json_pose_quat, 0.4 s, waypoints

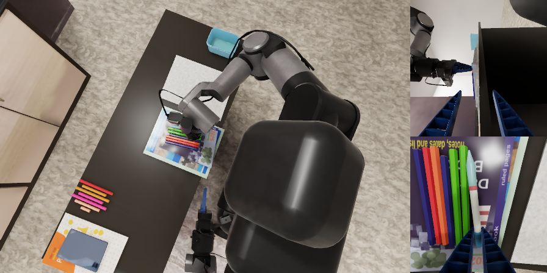R 287 -157 37, 8 1 -100, 15 -99 0, 11. L 158 68 4, 29 -96 0, 0 0 -100, 50. Camera 179 14 984, 7 -16 -98, -93 -37 0
{"right": {"position": [0.287, -0.157, 0.037], "rotation": [0.003, -0.996, -0.075, -0.040], "gripper": 0.011}, "left": {"position": [0.158, 0.068, 0.004], "rotation": [0.105, -0.105, 0.700, -0.699], "gripper": 0.050}}

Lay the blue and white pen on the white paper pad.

{"right": {"position": [0.295, -0.169, 0.074], "rotation": [0.002, -0.996, -0.074, -0.044], "gripper": 0.000}, "left": {"gripper": 0.051}}
